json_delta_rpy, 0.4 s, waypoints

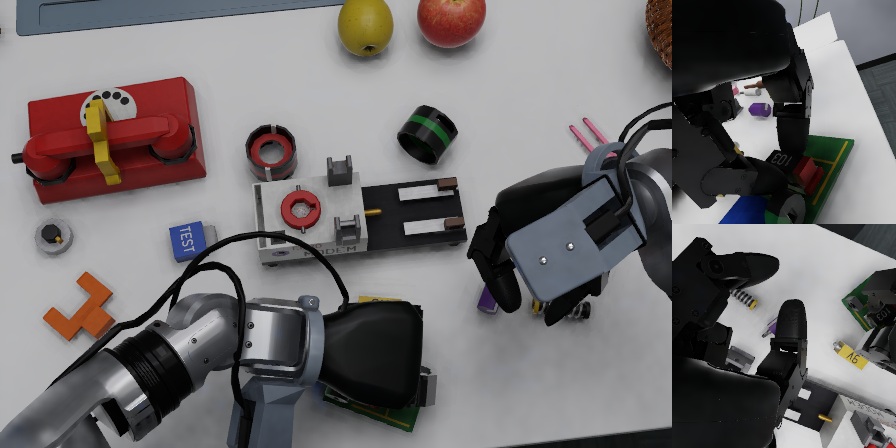R 206 -144 117, -69 1 -72, 49 74 -46, 25, tips 4 67 127, 3 99 122, -41 42 60. L 175 -17 17, 15 -10 -98, 42 91 -3, 14, tips 7 -74 117, 3 -102 124, -40 -49 61. Camera 54 30 776, 34 -3 -94, -8 -100 0

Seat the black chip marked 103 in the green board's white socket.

{"right": {"position": {"x": 0.7, "y": -0.3, "z": 0.6}, "rotation": {"roll": 0.0, "pitch": -0.3, "yaw": 0.0}, "grip": 0.32, "thumb": {"thumb_x": 0.1, "thumb_y": 0.5, "thumb_z": -0.1}, "index": {"index_x": 0.2, "index_y": -0.9, "index_z": -0.3}}, "left": {"position": {"x": -0.8, "y": -0.3, "z": 1.1}, "rotation": {"roll": -0.5, "pitch": 0.0, "yaw": -0.3}, "grip": 0.30, "thumb": {"thumb_x": -0.8, "thumb_y": 3.1, "thumb_z": 0.9}, "index": {"index_x": -0.4, "index_y": -1.4, "index_z": 0.5}}}
